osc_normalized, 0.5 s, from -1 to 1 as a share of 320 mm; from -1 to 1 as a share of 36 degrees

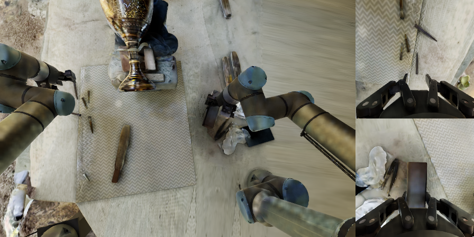R 418 -307 87, -2 10 -100, 54 84 7, 57. L 687 346 71, 20 -7 -98, -4 100 -8, 56. Camera 267 -7 820, 18 -15 -97, -22 -97 11

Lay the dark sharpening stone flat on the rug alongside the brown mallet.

[-0.202, 0.513, -0.007, -0.122, 0.036, 0.193, 0.62, 0.000, 0.000, 0.000, 0.000, 0.000, 0.000, -0.28]
